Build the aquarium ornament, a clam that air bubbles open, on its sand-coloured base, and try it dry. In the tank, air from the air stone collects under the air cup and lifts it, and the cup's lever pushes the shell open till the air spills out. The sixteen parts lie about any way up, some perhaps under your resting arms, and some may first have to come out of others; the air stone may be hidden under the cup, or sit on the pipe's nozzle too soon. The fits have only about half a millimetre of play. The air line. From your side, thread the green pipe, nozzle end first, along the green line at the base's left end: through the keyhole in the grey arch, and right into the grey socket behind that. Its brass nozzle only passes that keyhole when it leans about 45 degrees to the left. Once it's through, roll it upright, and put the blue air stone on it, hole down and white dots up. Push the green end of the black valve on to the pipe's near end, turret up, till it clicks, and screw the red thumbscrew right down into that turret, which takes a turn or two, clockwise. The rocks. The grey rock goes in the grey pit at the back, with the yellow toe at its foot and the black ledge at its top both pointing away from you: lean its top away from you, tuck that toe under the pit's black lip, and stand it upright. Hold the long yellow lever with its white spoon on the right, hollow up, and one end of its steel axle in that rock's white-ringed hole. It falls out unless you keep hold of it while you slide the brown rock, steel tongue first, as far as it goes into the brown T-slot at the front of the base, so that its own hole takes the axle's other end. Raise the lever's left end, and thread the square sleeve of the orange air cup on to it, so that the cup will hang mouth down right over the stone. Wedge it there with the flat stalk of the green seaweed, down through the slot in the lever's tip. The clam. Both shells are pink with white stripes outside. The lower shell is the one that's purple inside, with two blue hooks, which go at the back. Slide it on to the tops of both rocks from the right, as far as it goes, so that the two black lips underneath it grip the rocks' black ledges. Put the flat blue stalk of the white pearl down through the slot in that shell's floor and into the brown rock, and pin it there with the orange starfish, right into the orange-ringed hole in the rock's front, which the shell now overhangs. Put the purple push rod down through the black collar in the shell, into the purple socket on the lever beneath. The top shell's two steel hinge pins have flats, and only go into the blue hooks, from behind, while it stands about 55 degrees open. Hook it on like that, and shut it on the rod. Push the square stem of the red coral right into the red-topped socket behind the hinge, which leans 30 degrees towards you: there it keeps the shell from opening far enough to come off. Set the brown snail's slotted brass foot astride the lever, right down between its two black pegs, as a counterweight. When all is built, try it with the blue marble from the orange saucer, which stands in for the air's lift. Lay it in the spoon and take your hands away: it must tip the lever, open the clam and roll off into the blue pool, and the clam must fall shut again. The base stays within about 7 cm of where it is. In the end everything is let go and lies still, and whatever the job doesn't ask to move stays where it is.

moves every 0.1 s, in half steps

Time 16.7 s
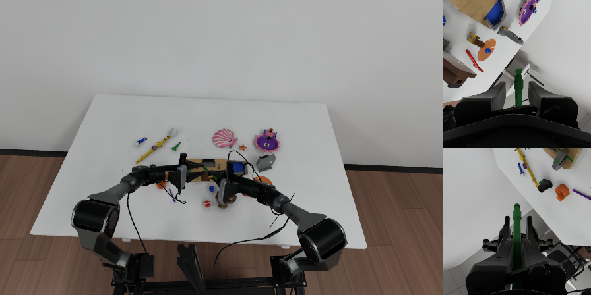C555 R494704365416527547491579439010 L487710373589533530509421561028

L511502505502498499500
L513502505
L515504506
L515506506
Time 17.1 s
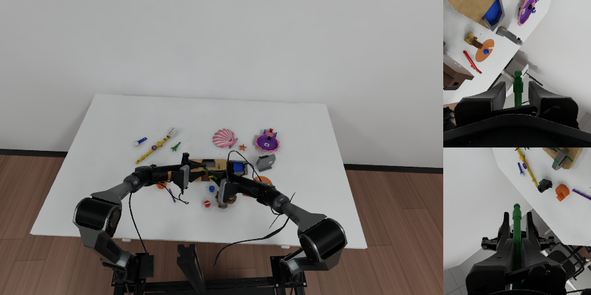C555 R494704365416527547491579439010 L489711374589533531508420560028

L509502506
L505498503
hold
L500498500500500498494
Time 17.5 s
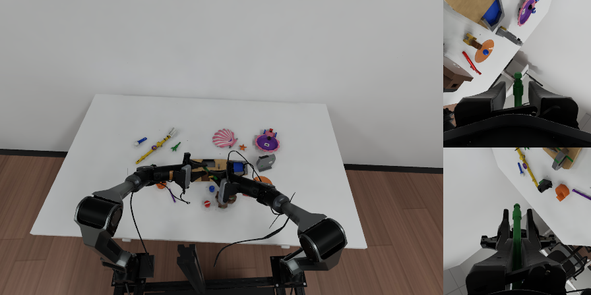C555 R494704365416527547491579439010 L490711374589533531508420560027

L500498500500500498494
L500498500500500498489
L500498500500500500489
L500500498500500500490
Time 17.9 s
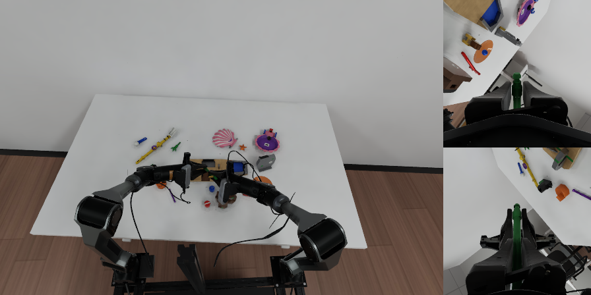C555 R494704365416527547491579439010 L490711375589532532508420560015

L500500498500500500492
L500500498500500500493
L500500498500500500494
L500500498500500500495
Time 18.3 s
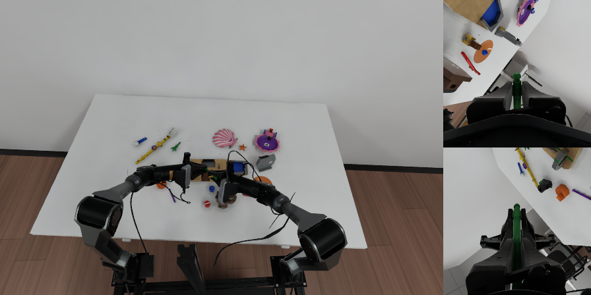C555 R494704365416527547491579439009 L490711375589532532508420560012

L500500498500500500495
L500500498500500500504
hold
hold
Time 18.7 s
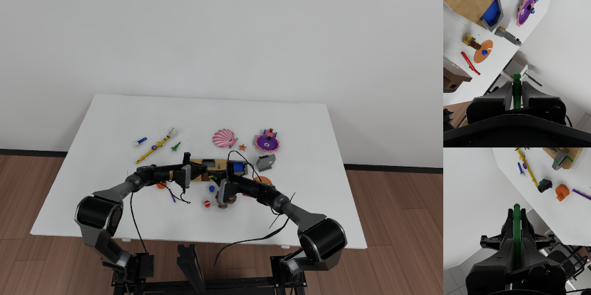C555 R494704365416527547491579439009 L490711375589532532507420560012

hold
R500500500500500500514
R500500500500500500514
R498500500500500500509
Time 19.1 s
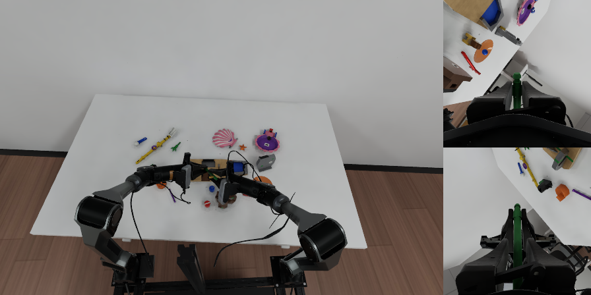C555 R494704365416527547491579439022 L490711374589532532508420560012

hold
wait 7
R532492487 L491510502494482499500
R560484473500502500500 L483522502488464499500
R596484461495516503500 L470542503479444503500
